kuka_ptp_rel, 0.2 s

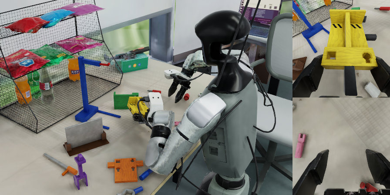R joints -42 -77 37 10 42 37 57, 288 -234 49, 24 46 -85, 77 -63 -12, 67. L joints -35 28 -43 -31 -47 52 41, 297 -20 68, 80 -40 -45, -53 -82 -22, 70. Camera -261 819 710, 48 -73 -49, -84 -55 0

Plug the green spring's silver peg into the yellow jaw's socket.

R: PTP_REL {A1 7.32, A2 -4.50, A3 -2.34, A4 1.95, A5 2.63, A6 -6.63, A7 -0.43}
R: GRIP(67.9)
L: PTP_REL {A1 -2.19, A2 3.72, A3 -1.99, A4 -1.66, A5 2.17, A6 -0.19, A7 -3.12}
L: GRIP(28.8)
